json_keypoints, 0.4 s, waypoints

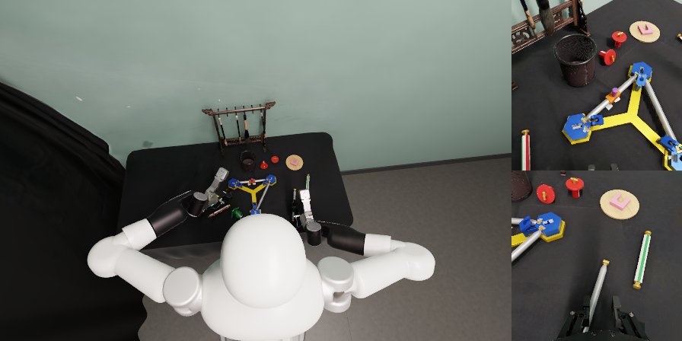R 385 -214 83, 77 7 -63, 10 -99 2, 27. L 444 140 117, 48 -41 -78, -62 -79 3, 20. Camera 0 -2 1267, 44 0 -90, -5 -100 -2
{"right": {"points": [292.7, -221.9, 158.5, 382.9, -190.4, 82.2, 387.8, -237.1, 83.2]}, "left": {"points": [387.2, 188.5, 210.4, 431.9, 124.0, 117.5, 456.6, 155.4, 116.2]}}

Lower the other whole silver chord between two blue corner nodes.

{"right": {"points": [267.5, -180.4, 115.1, 365.5, -173.5, 42.1, 357.0, -220.9, 42.1]}, "left": {"points": [389.0, 320.6, 238.2, 434.8, 246.4, 153.3, 463.0, 274.5, 153.3]}}
